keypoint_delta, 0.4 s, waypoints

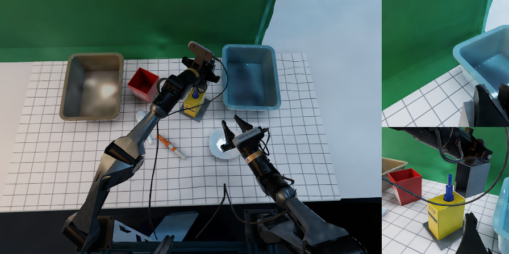R 138 689 258, -44 14 89, 90 0 45, 39. L 76 690 489, 50 46 73, 82 1 -57, 16. Camera 878, 1 94 33, 100 -1 0

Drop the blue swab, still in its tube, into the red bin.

R500500499496500498503500502 L473468456514524473474524503
